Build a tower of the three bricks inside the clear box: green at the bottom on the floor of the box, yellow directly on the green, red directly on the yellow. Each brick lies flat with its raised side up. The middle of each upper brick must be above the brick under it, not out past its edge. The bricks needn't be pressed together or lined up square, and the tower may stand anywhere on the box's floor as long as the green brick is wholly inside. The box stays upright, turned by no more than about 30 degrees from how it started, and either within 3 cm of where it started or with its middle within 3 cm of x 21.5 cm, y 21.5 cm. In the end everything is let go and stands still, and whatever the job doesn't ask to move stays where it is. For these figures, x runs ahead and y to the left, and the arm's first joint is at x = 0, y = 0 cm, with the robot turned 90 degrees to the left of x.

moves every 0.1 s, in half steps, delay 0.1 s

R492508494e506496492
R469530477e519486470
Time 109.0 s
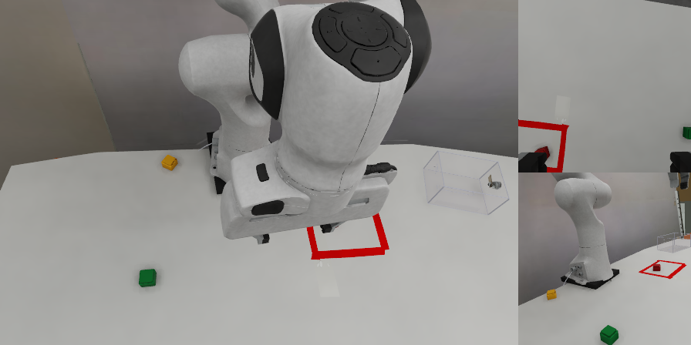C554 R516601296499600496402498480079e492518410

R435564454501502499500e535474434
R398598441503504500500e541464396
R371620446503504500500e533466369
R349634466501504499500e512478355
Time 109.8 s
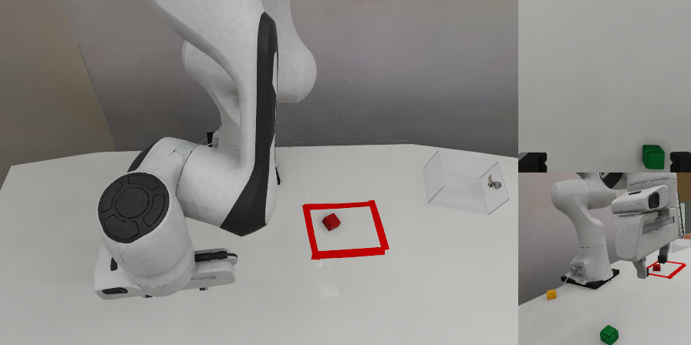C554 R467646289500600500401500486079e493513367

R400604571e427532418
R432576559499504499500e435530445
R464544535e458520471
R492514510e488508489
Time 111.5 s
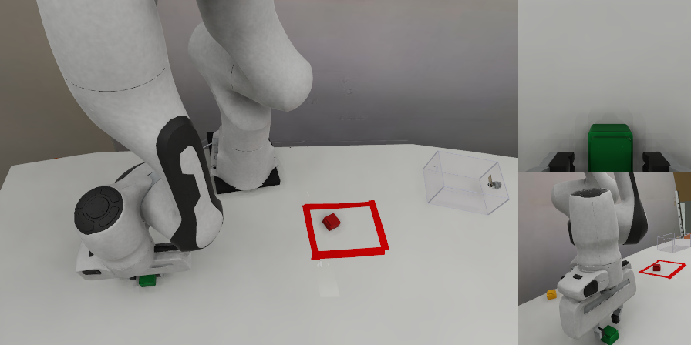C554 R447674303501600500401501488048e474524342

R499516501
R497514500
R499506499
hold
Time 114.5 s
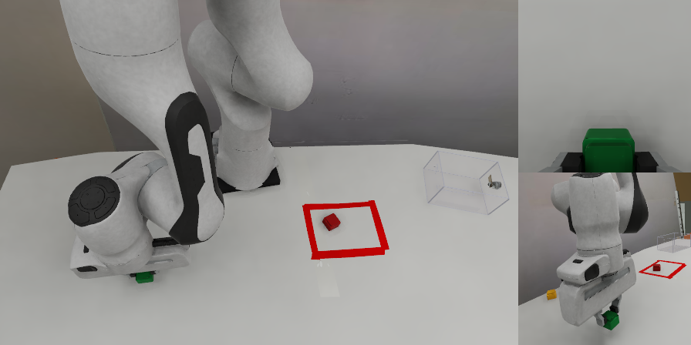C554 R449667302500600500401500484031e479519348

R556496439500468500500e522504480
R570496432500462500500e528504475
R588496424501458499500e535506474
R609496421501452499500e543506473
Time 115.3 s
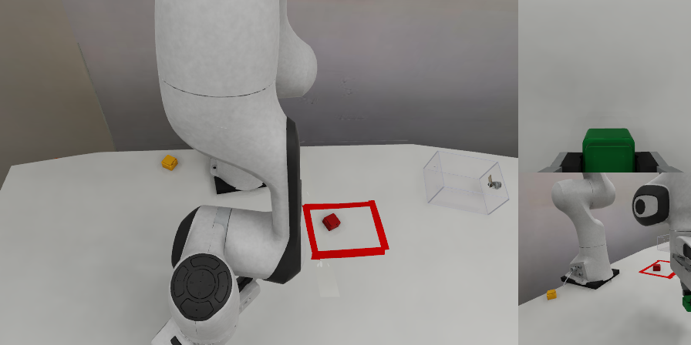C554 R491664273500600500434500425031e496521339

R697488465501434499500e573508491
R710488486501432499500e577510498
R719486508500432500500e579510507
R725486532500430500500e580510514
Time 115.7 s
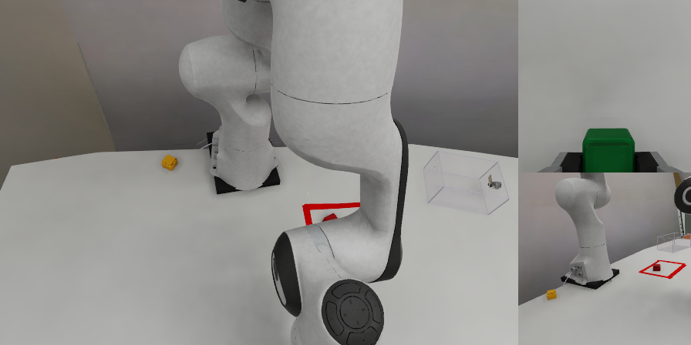C554 R534661268500600500479500402031e511523338

R723486557500430500500e579510523
R718486581500432500500e576510531
R707486605501432501500e574510538
R696484625501432501500e568510546
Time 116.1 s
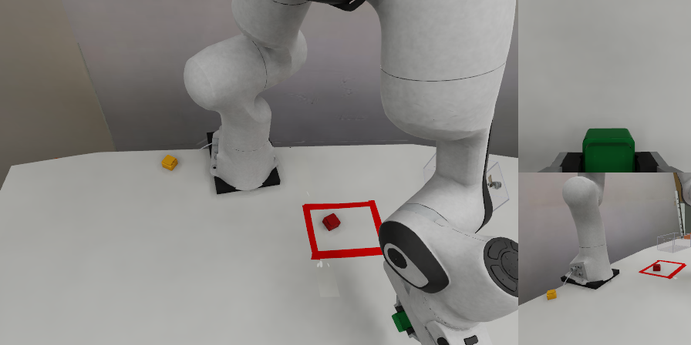C554 R581658282500600500532500405031e527525344

R679482640503436500500e562510552
R660484652501438499500e555510555
R637486659500442500500e549510558
R617486661500446500500e542510559
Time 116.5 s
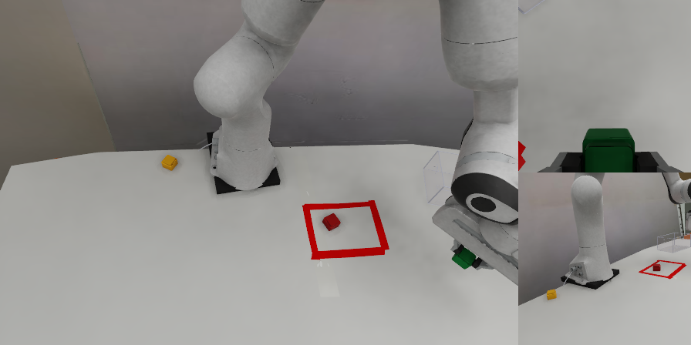C554 R618655314500600500573500432031e540527355

R598486657501450501500e534508556
R577486646501456501500e527508551
R559490632500462500500e520508546
R545490616501468499500e515506540
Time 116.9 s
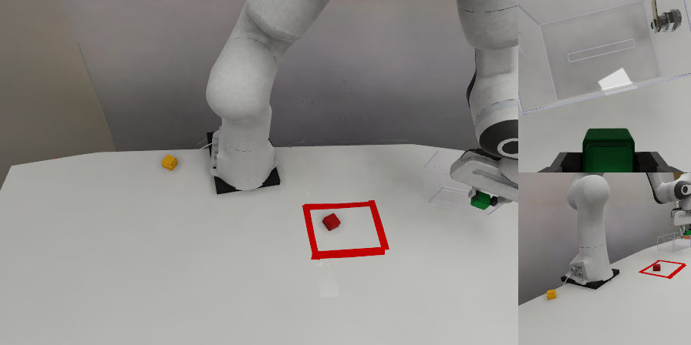C554 R637652347499600500593501462031e547529367

R532492592500474500500e511504533
R521494565501482501500e507504523
R511498536501490501500e504502513
R504500510e503502503
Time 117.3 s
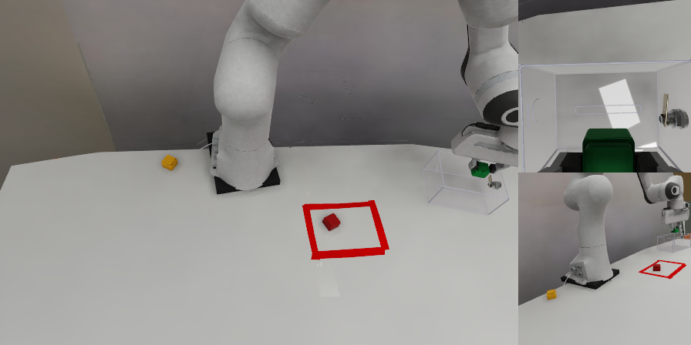C554 R643650365499600500598501479031e549529373

hold
hold
hold
hold
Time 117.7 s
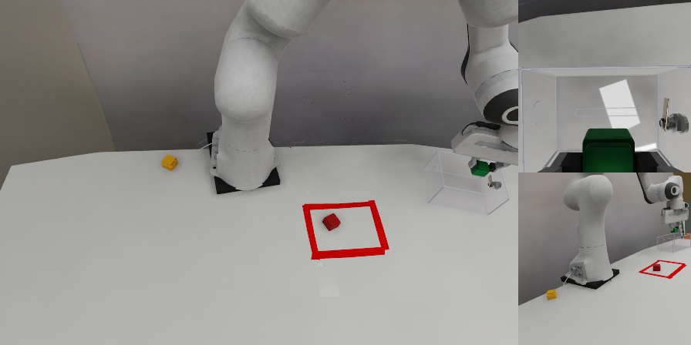C554 R643650366499600500598501480031e549530374

R494522505
R487546509
R490562509501498499500
R497552505
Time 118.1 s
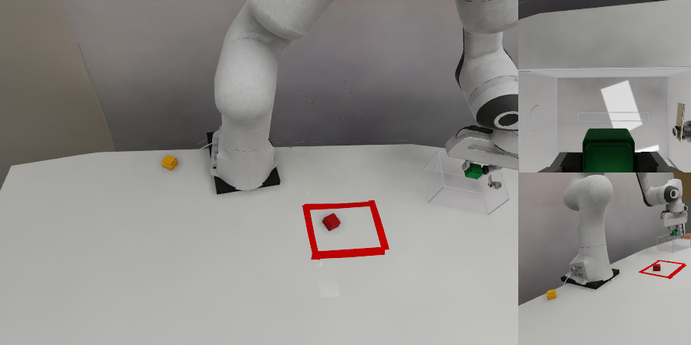C554 R642656367498600500598502480031e551531374

R501536501
R501516499
R501516499
R501518499
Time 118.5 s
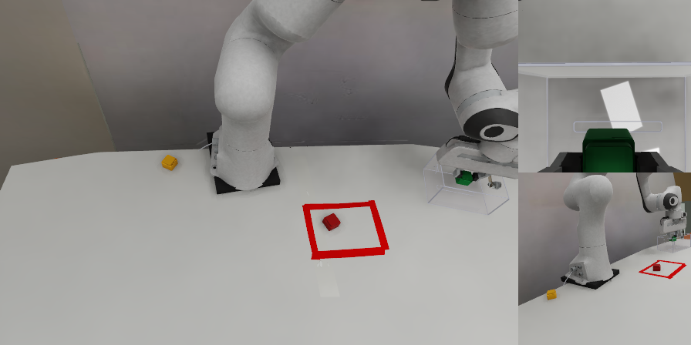C554 R641663367499600501598501480031e555535374

R500522500
R500518500
R503512500
R503512500
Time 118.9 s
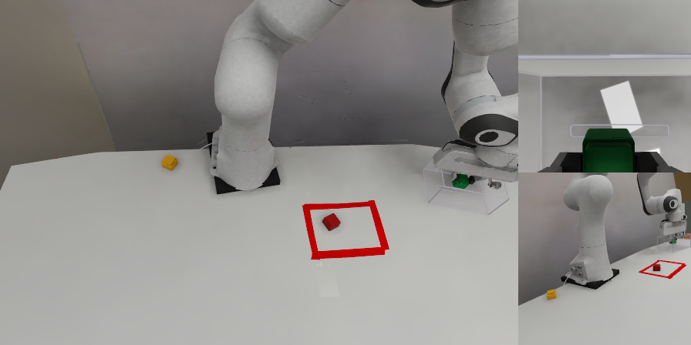C554 R641667367499600501598501480031e557537373

R501514499
R500510500
R500506500
hold
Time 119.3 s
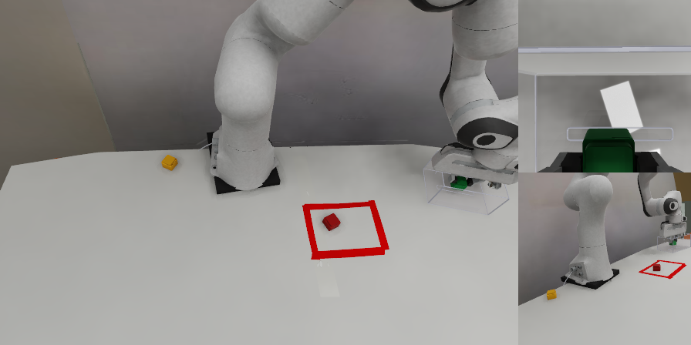C554 R641669367499600501598501480031e558538373

hold
hold
hold
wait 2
R500500500501500499514
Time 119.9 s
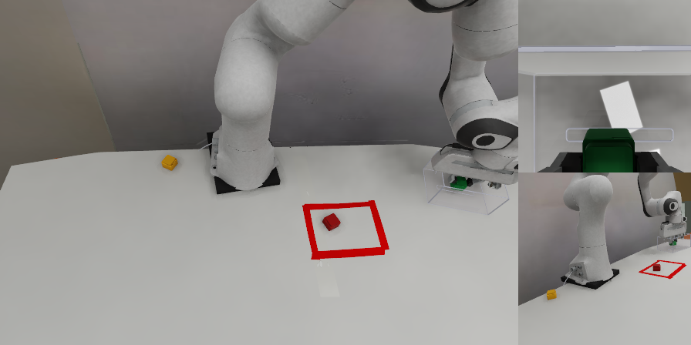C554 R642670367499600501598501480031e558538373

R500500500501500499511
R500500500500500500509
hold
hold
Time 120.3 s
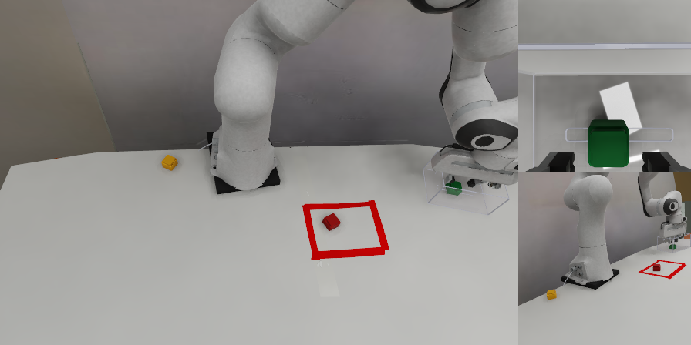C554 R642670367499600501598501481043e558538373

hold
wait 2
R500470500
R500440500
R497416500500500500515
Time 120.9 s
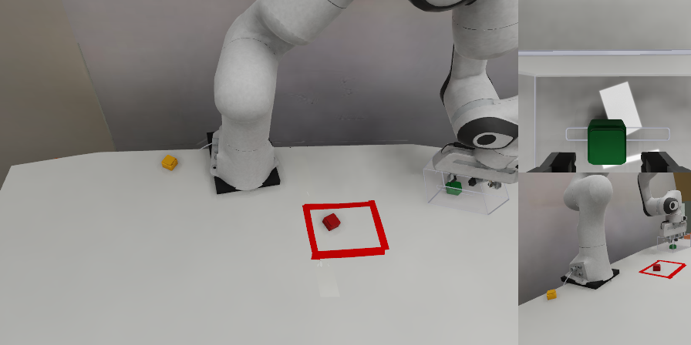C554 R642667367499600501598501481042e557537373

R494422500500500500515
R496462501500500500509
R497492500
R499508501
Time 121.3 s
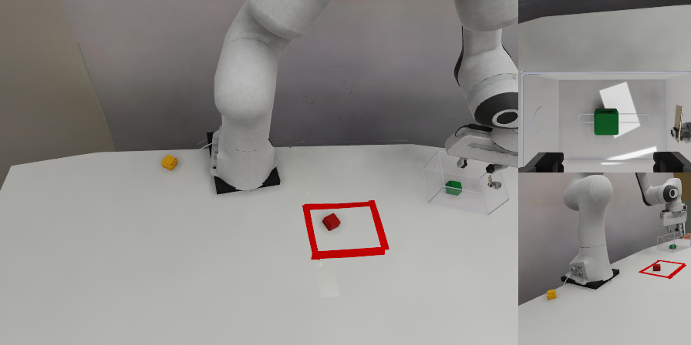C554 R642654367499600501598501481057e550530374

R500504500
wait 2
R499500493e500500497
R493502471500508500500e498498491
R483502440501518501500e494498481
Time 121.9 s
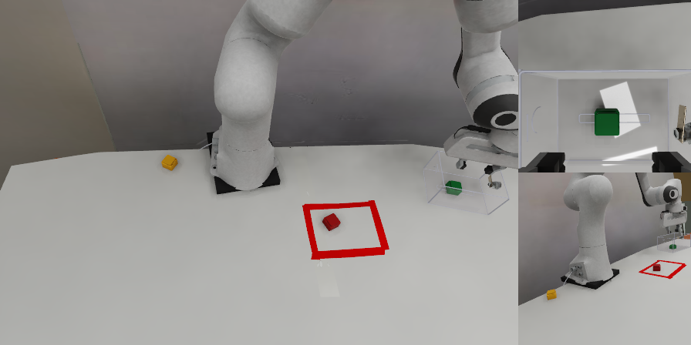C554 R641654366499600501598501479056e550530373

R470504409501528501500e489494470
R458502387500534503500e485492462
R442504369500542503500e480492456
R426504352498550504500e476490452
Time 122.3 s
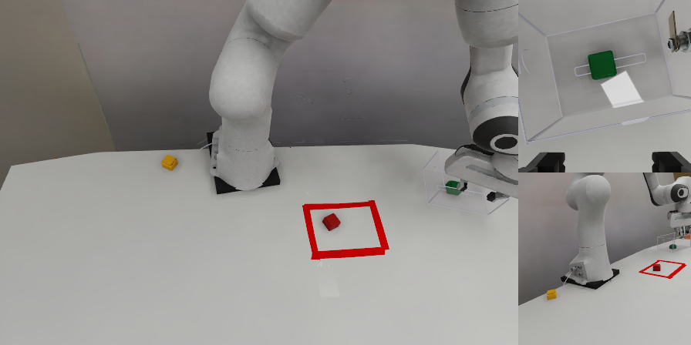C554 R634655346498600501590503458056e548529367

R405506338500556503500e469490447
R383506334501562504500e461488444
R359506334501568504500e453488445
R335506337500574506500e446486446
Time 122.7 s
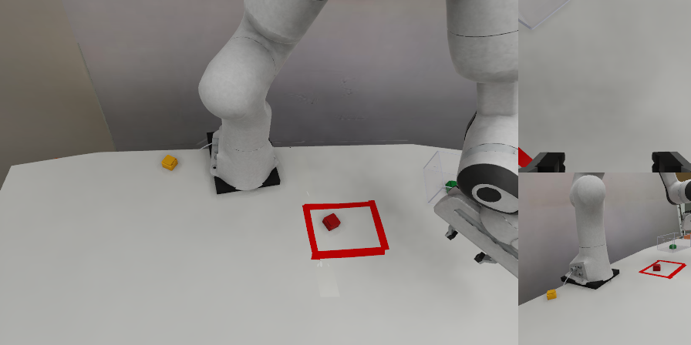C554 R613657311495600502563505422056e541527356

R310504348501578504500e438486448
R289506367503582506500e430486452
R268506388503586506500e423486459
R257506415503590506500e420486467
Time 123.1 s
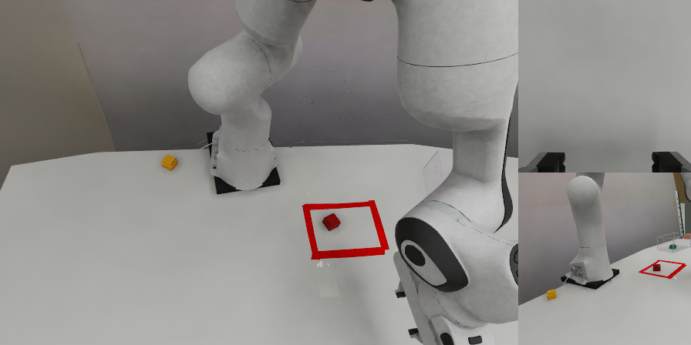C554 R570658279493600507505508400056e527525345

R245506447504592504500e415484477
R241506477504594504500e413484487
R243506510504596504500e412486498
R253506545505598503500e415486510
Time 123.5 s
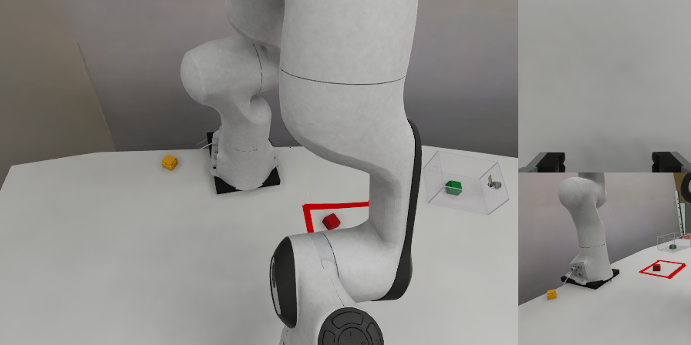C554 R515659269496599514438509422056e510522341

R268506577504598502500e415486519
R286506603505598503500e421486528
R310506627507598502500e427486539
R336506644507596499500e435488545
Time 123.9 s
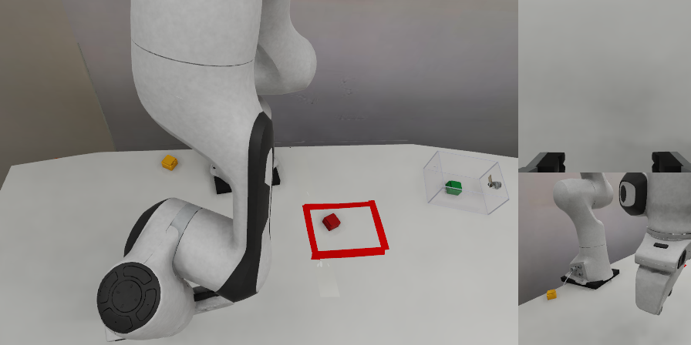C554 R466661287506598518401509487056e493519344

R363506655507594499500e442488552
R392506664507592499500e450490555
R422506664507590499500e461490559
R446506661506588497500e470490559
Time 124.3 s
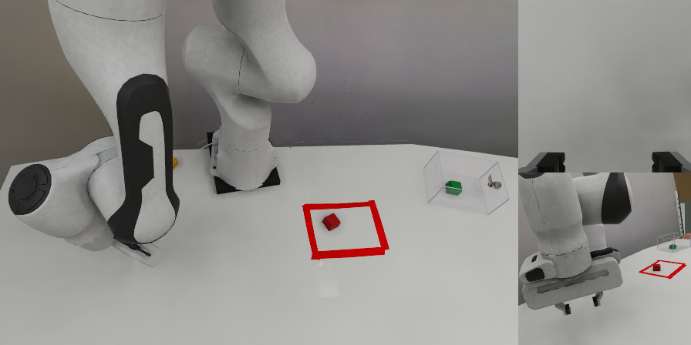C554 R439662321519597515418508556056e481517355

R468506653506584495500e477492558
R488506642506580495500e484494557
R504506628506576495500e493494555
R519504614503570495500e500494551
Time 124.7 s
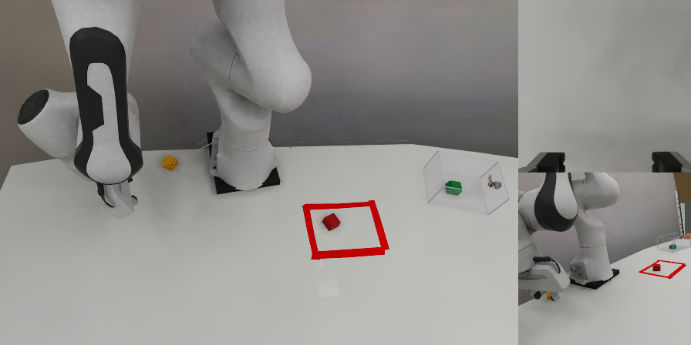C554 R433664353529596505468505595056e476515367

R524504599503564495500e505494544
R529504584503558495500e508496539
R530504570503552495500e508496533
R532504557502544496500e510496529
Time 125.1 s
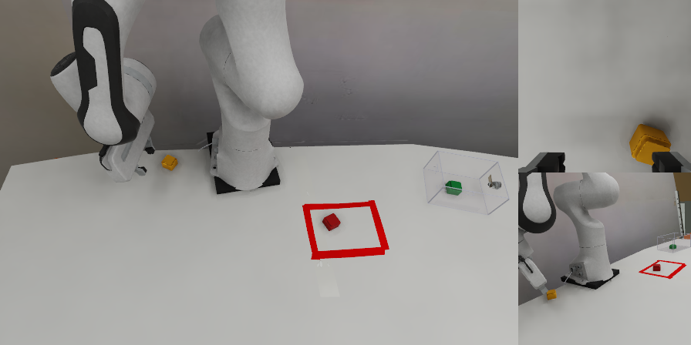C554 R438665374533594493515502599056e476514376

R529502544500536497500e511498525
R524502532500530497500e512498519
R516500521500520497500e509498513
R509500510501510499500e504500507
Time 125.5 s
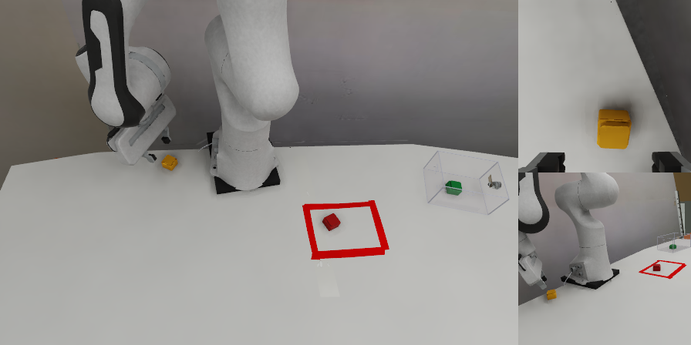C554 R444665382533593485540501592056e478514381

R504500502e504500504
hold
hold
hold
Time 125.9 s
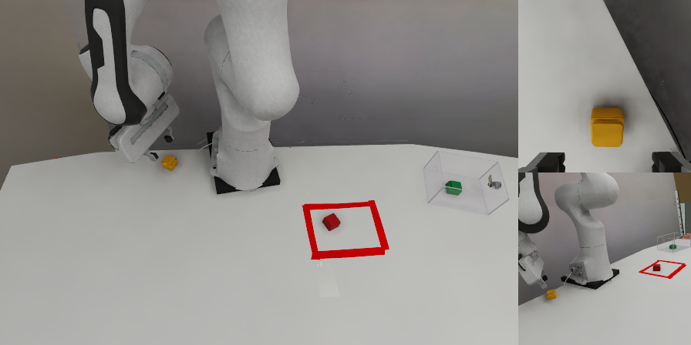C554 R444666383533593485542500591056e478514381

hold
R506516497500502500495
R509530495500502500495
R510536496
R502520496
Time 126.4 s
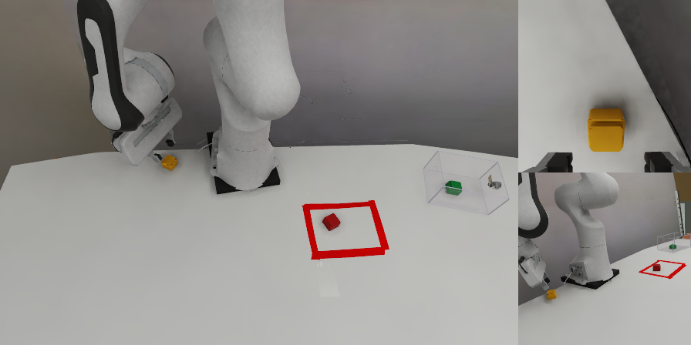C554 R446669383532593485543500590047e474515378

R499512496
R503514497
R506518497
R503518497
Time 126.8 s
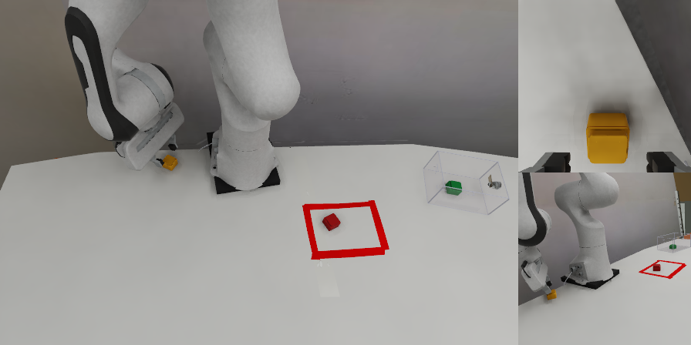C554 R447672382532593485543500590049e468517373

R502514496
R504516499
R504514499
R500508497
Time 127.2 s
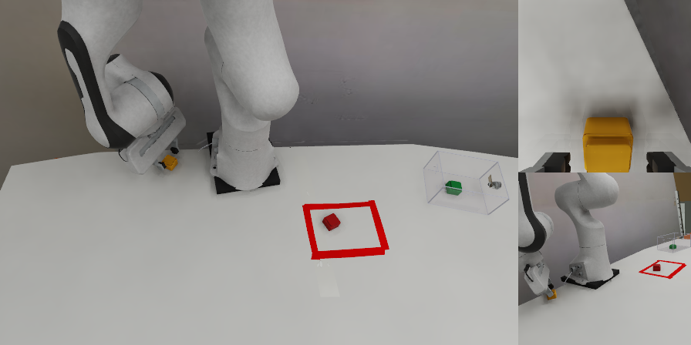C554 R448675382532593485543500590049e463520370

hold
hold
hold
hold
R500500500499500501495
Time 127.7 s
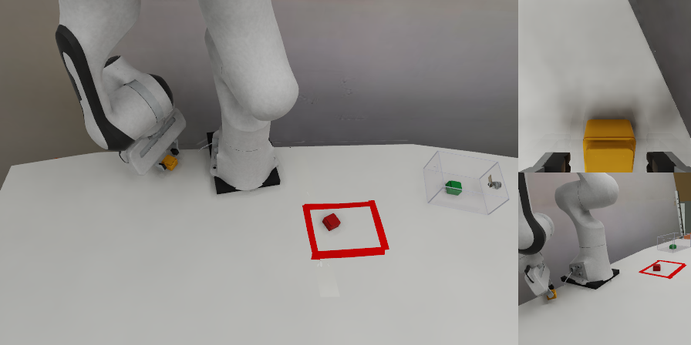C554 R448676381532593485543500590049e462520369

R500500500499500501495
R499500501500500500493
R500500500500500500493
R500500500500500500493
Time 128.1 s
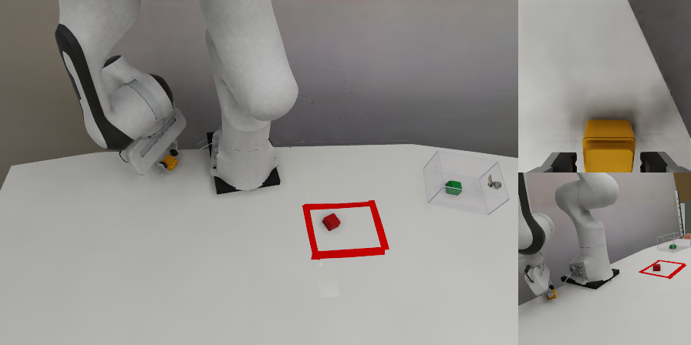C554 R448676382532593484543500590037e462520369

R500500500500500500493
R500500500500500500493
R500500500500500500495
R500500500500500500495
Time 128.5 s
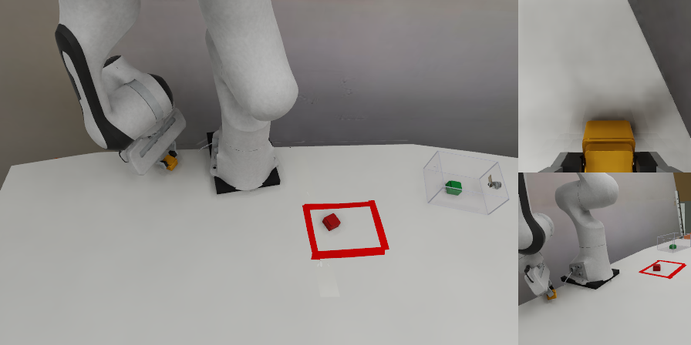C554 R448676382532593484543500590031e463520370

R500460500499500493506
R501420499499500487500
R503428497499502490500e621454590
R507460502e572478559
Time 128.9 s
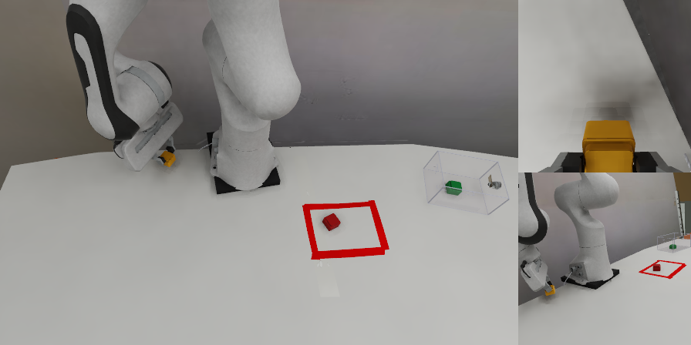C554 R447669381536592484543499590031e471516375

R505492509
R500506500
hold
hold
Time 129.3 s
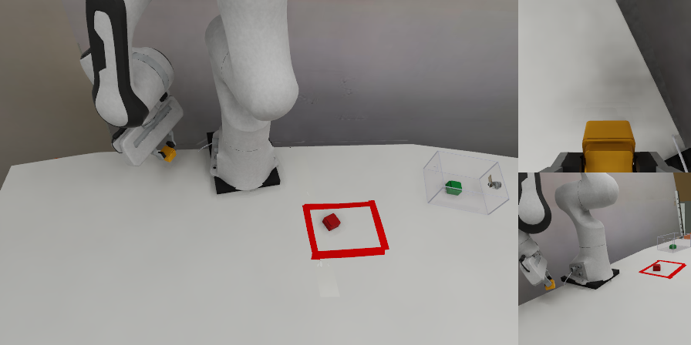C554 R448666381537591484544498590031e478514381

hold
R497500500499498501500e500500500
R492498494500494500500e497500497
R484498482500488500500e493502490
R478498469501480499500e491502481
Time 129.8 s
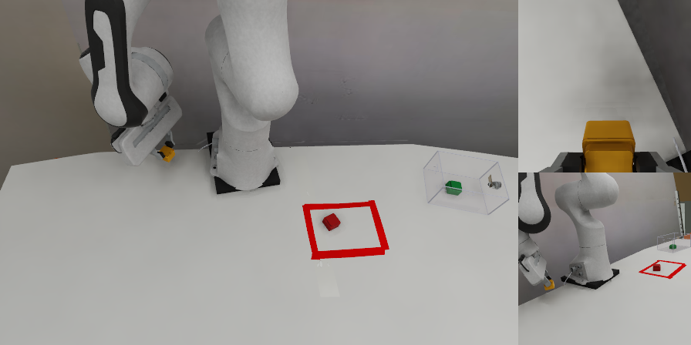C554 R447665381537592485541499591031e478514380

R471498459503474500500e484504474
R467496449503470500500e485504468
R464494433503464500500e488504463
R465494419503460500500e487506455
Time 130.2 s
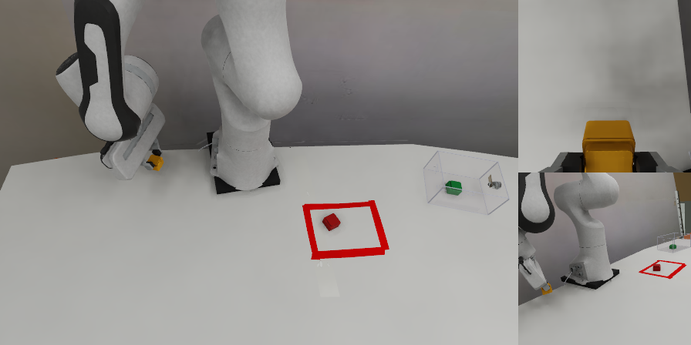C554 R441664371538592493522498598031e477514375

R468496405503456500500e489508448
R478494391503452500500e495508443
R490492375503448500500e503508441
R505492359504444502500e510510437
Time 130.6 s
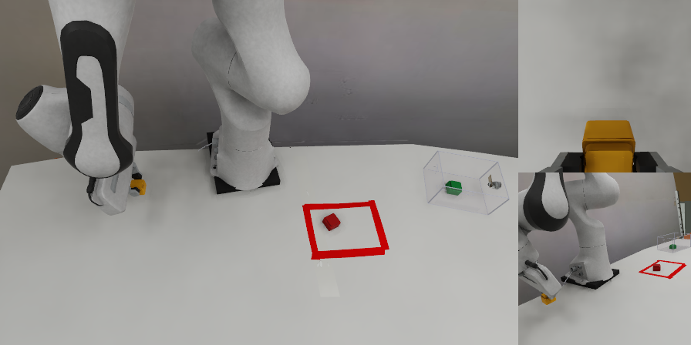C554 R435663350537593507487497599031e476516365

R522492348503440503500e518512433
R544492340503438503500e528512432
R574490334503436500500e539514433
R601490334503436500500e548516433
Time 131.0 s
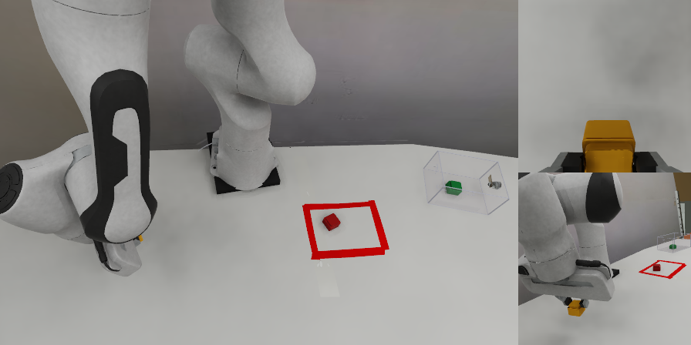C554 R442661317528593523445496583031e481518352

R628490340501434501500e559516439
R658492353501432501500e570518446
R687492370503432503500e578518452
R711492391501432501500e586520461
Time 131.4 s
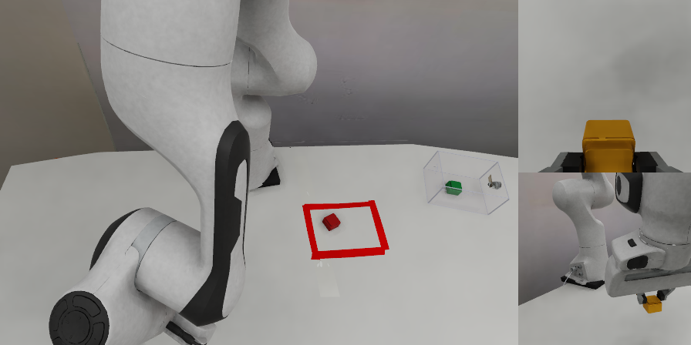C554 R472659284513593533411496546031e494521341

R731490419501432501500e592520474
R746490451503432500500e596520484
R753492483501432501500e598522495
R757492514501434501500e599522508
